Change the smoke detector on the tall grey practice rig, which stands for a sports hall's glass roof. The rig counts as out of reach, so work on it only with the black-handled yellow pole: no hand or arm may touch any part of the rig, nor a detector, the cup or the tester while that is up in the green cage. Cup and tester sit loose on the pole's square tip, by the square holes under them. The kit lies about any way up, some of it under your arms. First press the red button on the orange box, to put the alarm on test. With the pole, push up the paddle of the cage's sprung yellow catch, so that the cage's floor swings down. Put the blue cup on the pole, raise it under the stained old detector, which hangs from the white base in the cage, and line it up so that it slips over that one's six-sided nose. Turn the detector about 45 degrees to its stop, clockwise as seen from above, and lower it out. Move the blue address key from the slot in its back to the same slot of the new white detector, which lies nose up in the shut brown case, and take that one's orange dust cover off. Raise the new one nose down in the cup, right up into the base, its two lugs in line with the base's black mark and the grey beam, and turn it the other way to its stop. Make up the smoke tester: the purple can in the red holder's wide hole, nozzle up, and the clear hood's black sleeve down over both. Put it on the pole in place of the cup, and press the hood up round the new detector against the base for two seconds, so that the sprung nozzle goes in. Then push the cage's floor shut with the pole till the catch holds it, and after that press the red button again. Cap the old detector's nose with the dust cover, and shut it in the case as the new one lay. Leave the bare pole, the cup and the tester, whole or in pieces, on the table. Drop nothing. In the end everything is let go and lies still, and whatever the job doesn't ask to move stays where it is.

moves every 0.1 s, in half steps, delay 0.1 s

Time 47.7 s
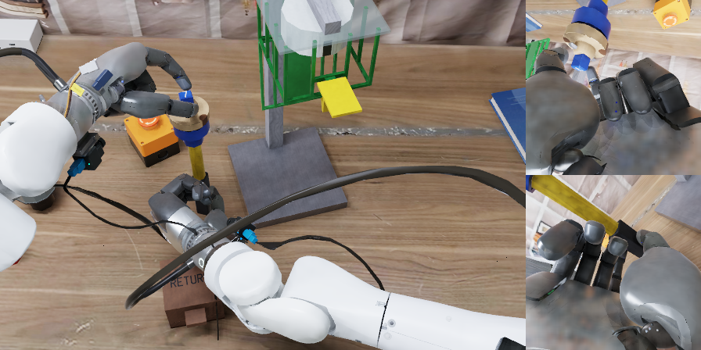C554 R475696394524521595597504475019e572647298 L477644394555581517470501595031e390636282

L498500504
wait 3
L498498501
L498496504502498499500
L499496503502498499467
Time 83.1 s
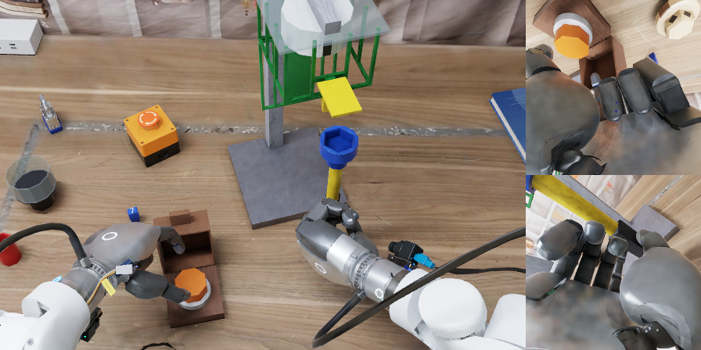C554 R526693380514520597599505484019e615629275 L469698358527596506482499598063e420660232

L506530501
L504518500
L506516499
L506518501
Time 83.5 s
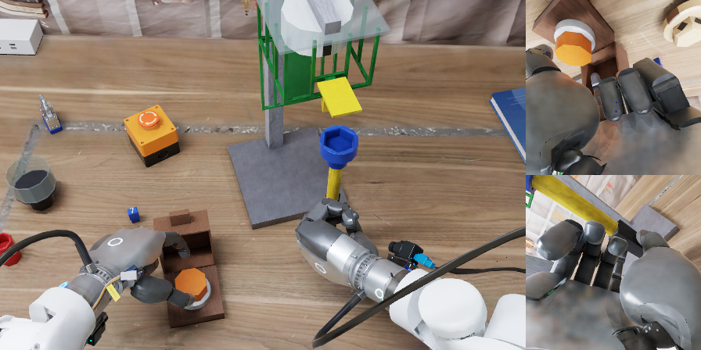C554 R526693380514520597599505484019e615629275 L470702358527596505483499599063e421660232

L506520499
L504518500
L504518500
L504520500
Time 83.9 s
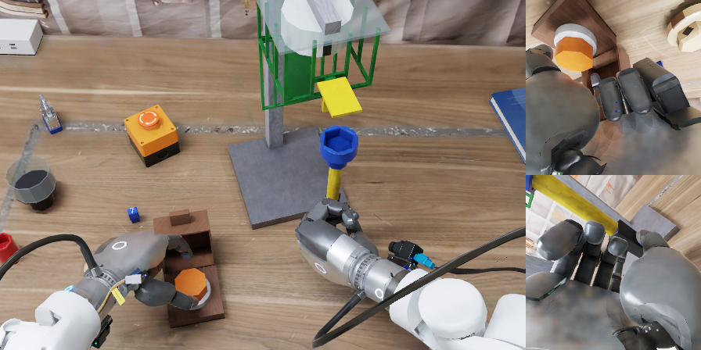C554 R526693380514520597599505484019e615629275 L471705358527596505483499599063e421661232

L504516500
L503508498
L502504499
hold
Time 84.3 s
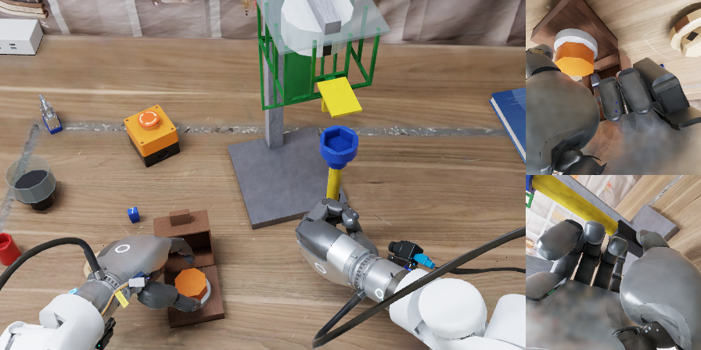C554 R526693380514520597599505484019e615629275 L471707358527596505483500599063e422661232

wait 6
L500504500
L501508497
L501506497500502500460
L501502497498502501460
L497502499498500501484
